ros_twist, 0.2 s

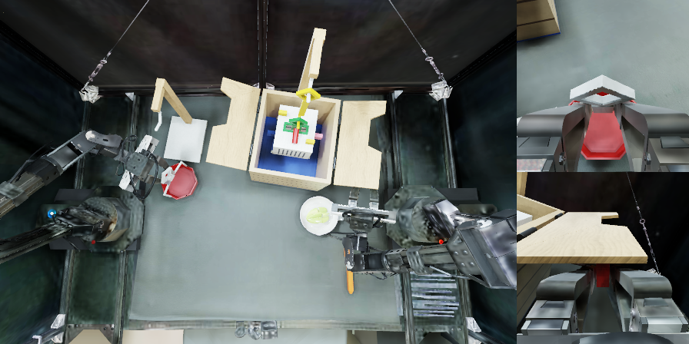R 106 -267 176, 99 -17 0, -16 -93 34, 12. L 120 267 119, -29 -64 -71, -91 42 -1, 20. Camera -1 1 881, 17 2 -98, 0 -100 -2

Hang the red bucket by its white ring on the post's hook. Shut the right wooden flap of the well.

right_twist: {linear: {x: 0.000, y: 0.004, z: 0.027}, angular: {x: -0.30, y: 0.07, z: 0.00}}
right_gripper: {position: 0.005}
left_twist: {linear: {x: -0.018, y: 0.000, z: 0.060}, angular: {x: 0.01, y: 0.01, z: 0.01}}
left_gripper: {position: 0.013}
